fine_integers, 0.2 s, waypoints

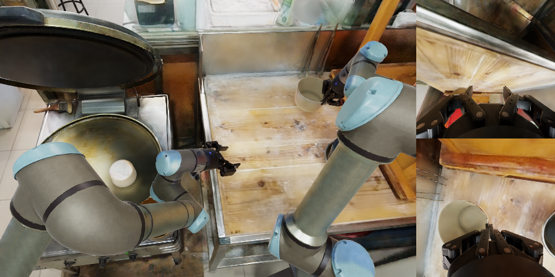R 593 -700 121, 18 2 -98, -98 -10 -18, 4. L 448 -249 75, 21 -81 -54, 97 25 0, 80. Camera 6 1 940, 52 -17 -83, -25 -97 5
59299,-70048,12102,-22302,20030,-1777,397,44757,-24861,7522,13779,17720,-7506,8001

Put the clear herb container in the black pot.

51850,-72036,16852,-21260,21215,-1895,0,44754,-24860,7514,13781,17744,-7497,7960
